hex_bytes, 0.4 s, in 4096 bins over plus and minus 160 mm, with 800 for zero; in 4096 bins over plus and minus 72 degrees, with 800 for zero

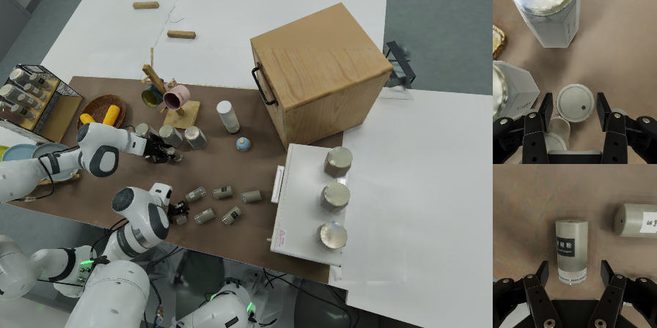R -437 896 135, 1 100 0, 88 -1 48, 68. L -491 864 413, 41 90 16, 36 0 -93, 52. Camera 936, -16 92 36, 98 17 0

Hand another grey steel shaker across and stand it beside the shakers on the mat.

8007FD882800800800AEC89A7AC5A27D28138093B3
